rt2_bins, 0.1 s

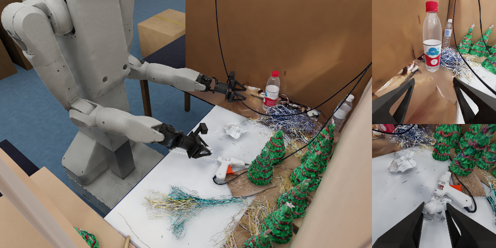R 611 20 70, 58 58 -57, 75 -66 9, 42. L 571 442 86, 91 39 -16, 40 -92 3, 83. Base. Camera 958 -627 930, -41 59 -70, 82 58 0

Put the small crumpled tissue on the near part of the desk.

0 123 140 129 131 130 129 151 130 131 130 130 128 132 17 128 128 128
